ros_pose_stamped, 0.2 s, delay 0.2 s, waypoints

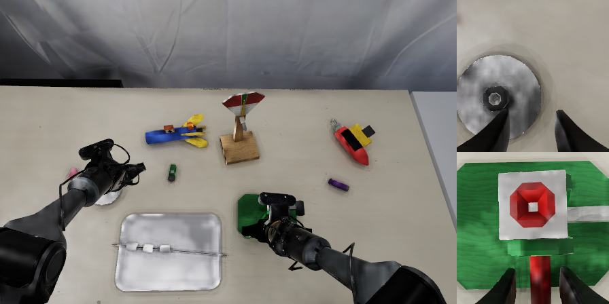R 253 -159 50, 36 -2 -93, -5 -100 1, 33. L 379 251 67, 32 17 -93, 43 -90 -2, 33. Camera -4 -3 926, 48 -5 -88, -2 -100 4
right_pose: {position: {x: 0.2532, y: -0.1588, z: 0.0495}, orientation: {x: 0.982, y: -0.023, z: 0.185, w: 0.008}}
right_gripper: {position: 0.0331}
left_pose: {position: {x: 0.3792, y: 0.2509, z: 0.0673}, orientation: {x: -0.959, y: -0.214, z: -0.178, w: 0.049}}
left_gripper: {position: 0.0332}

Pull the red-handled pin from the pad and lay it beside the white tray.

right_pose: {position: {x: 0.2518, y: -0.1609, z: 0.0458}, orientation: {x: 0.983, y: -0.025, z: 0.184, w: 0.004}}
right_gripper: {position: 0.0324}
left_pose: {position: {x: 0.4015, y: 0.1890, z: 0.0654}, orientation: {x: -0.986, y: -0.102, z: -0.130, w: 0.027}}
left_gripper: {position: 0.0318}
